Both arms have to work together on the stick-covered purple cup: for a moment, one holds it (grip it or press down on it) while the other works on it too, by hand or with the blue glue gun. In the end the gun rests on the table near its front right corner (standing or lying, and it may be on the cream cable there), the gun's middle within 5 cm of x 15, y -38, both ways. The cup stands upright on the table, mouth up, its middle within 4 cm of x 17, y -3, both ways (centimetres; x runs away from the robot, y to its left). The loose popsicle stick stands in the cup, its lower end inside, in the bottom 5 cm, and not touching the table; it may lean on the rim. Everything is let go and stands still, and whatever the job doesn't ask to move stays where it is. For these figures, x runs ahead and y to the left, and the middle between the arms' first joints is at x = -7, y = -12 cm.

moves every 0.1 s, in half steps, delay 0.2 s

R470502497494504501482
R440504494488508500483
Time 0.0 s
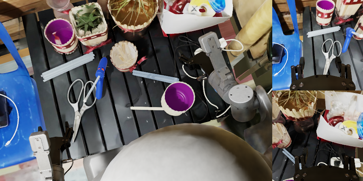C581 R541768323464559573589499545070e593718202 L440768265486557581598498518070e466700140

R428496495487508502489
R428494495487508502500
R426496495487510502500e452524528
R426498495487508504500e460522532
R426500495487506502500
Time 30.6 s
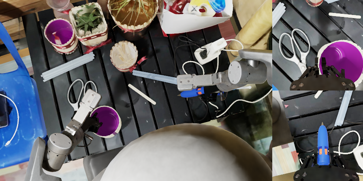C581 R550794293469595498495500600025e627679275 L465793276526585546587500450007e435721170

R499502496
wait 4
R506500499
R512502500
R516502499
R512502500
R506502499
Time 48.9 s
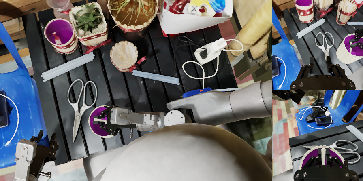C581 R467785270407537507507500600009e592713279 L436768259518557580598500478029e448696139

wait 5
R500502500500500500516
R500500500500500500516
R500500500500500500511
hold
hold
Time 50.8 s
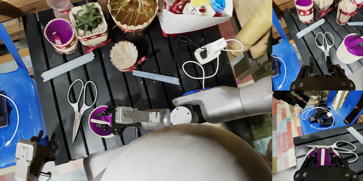C581 R473777269408539497497501600024e598706282 L436768259518557580598500478029e448696139

R541482534504468490500
R522488526503482494500e512476510
R519490528505486495500e509482508
R523490518503480494500
R524490527503482492500
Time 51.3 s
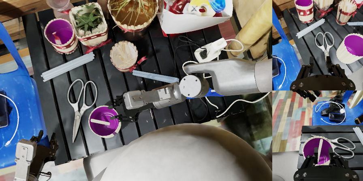C581 R482773274415546476473500596024e603696288 L436768259518557580598500478029e448696139

R513492519503490496500
R509494516502492498500
R512496510501490496500
R512494514503490496500
R512494512501490496500
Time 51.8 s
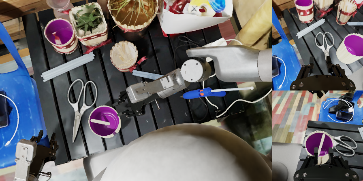C581 R486772277420550466461500592024e603692291 L436768259518557580598500478029e448696139

R512494512501492496500
R512494512502492498500
R508496510502494498500
R505500509
R501500504
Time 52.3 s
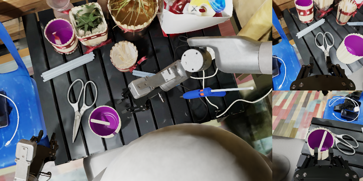C581 R489771279424552461454500589024e603690292 L436768259518557580598500478029e448696139

hold
hold
hold
hold
hold
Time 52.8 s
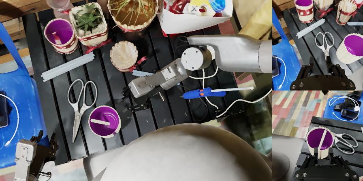C581 R489771279425553461453500589024e603689293 L436768259518557580598500478029e448696139

hold
hold
hold
hold
hold
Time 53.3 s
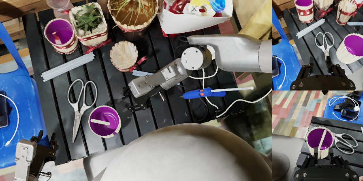C581 R489771279425553461453500589024e603689293 L436768259518557580598500478029e448696139

hold
hold
hold
hold
hold
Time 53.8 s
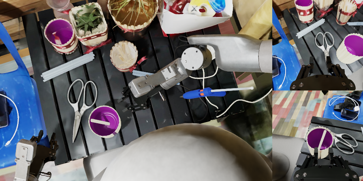C581 R489771279425553461453500589024e603689293 L436768259518557580598500478029e448696139

done
